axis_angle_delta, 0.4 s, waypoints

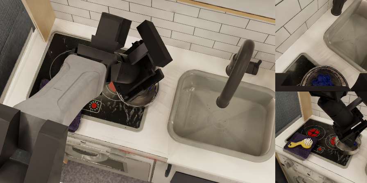R 401 -77 96, 38 -48 -79, -77 -64 2, 40. Camera 84 -164 916, 34 10 -93, 27 -96 0

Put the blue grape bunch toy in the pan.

position: -0.2 0.1 -0.6; rotation: -0.06 -1.00 0.00 0.4; gripper: 5.4
